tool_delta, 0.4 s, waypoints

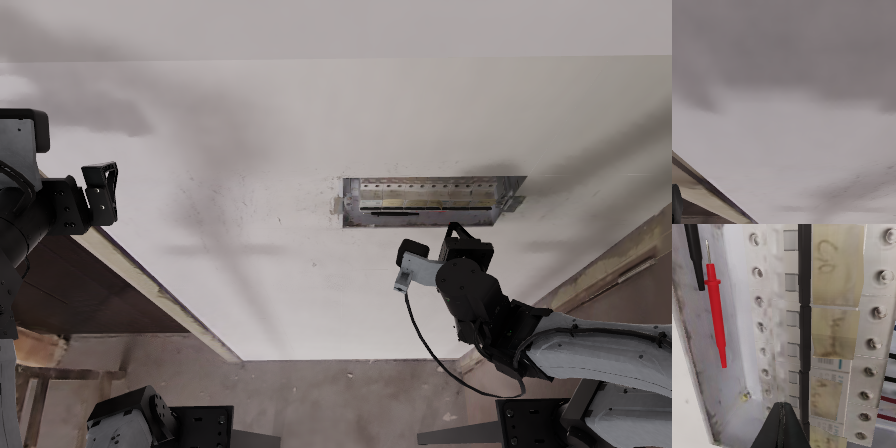R 186 699 317, 0 35 94, 3 -94 35, 0. L -319 481 295, -2 54 84, 100 1 1, 98. Camera 790, -1 91 42, 100 1 0

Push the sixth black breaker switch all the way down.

R450522499488498496500 L500500500500500500500
